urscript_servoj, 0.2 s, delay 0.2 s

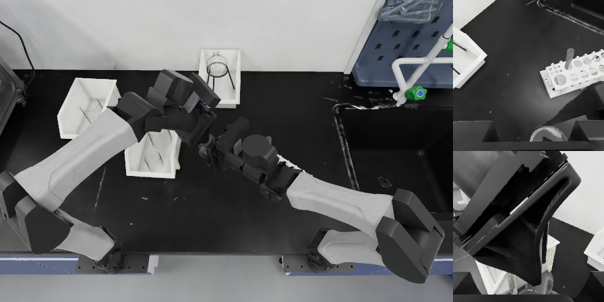R joints 50 71 38 23 -1 0, 256 21 178, 61 77 -17, 78 -62 -1, 40. L joints -39 85 85 -47 11 12, 276 35 207, 39 -57 -73, -82 -57 0, 29. Camera -141 -31 827, 52 0 -86, 0 -100 0
servoj([0.8768, 1.2386, 0.6578, 0.4086, -0.0200, 0.0064]) # right
rq_move(118) # right
servoj([-0.6872, 1.4911, 1.4765, -0.8156, 0.1908, 0.2035]) # left
rq_move(157) # left

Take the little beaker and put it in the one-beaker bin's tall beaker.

rq_move(156) # right
servoj([-0.6901, 1.4912, 1.4764, -0.8155, 0.1889, 0.2032]) # left
rq_move(255) # left
